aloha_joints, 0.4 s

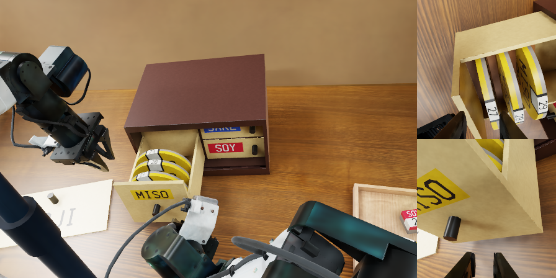R joints 67 80 19 32 33 55, 213 24 104, 78 47 -42, 18 -80 -57, 13. L joints -11 86 83 -78 11 -94, 280 162 209, 12 -23 -96, 98 -10 15, 23. Camera -116 -201 700, 66 24 -71, 18 -97 -16
[-0.190, 1.497, 1.451, -1.364, 0.199, -1.633, 0.24, 1.176, 1.404, 0.328, 0.555, 0.573, 0.961, 0.14]

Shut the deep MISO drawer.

[0.029, 1.619, 1.560, -1.483, 0.208, -1.051, 0.24, 1.173, 1.665, 0.368, 0.785, 0.667, 1.089, 0.13]
